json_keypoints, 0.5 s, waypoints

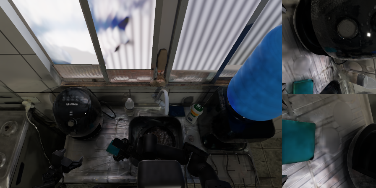R 306 210 30, 28 60 -75, 91 -41 0, 101. L 259 436 152, 76 -30 -57, -37 -93 -1, 107. Camera 46 60 1234, 48 0 -88, 0 -100 0
{"right": {"points": [273.1, 138.1, 119.9, 251.3, 235.3, 29.7, 361.4, 185.2, 30.3]}, "left": {"points": [167.8, 472.2, 220.9, 235.9, 377.3, 151.9, 282.8, 494.9, 152.6]}}

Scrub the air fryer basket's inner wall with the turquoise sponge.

{"right": {"points": [278.7, 153.2, 108.8, 278.4, 232.7, 12.9, 339.5, 204.8, 13.0]}}
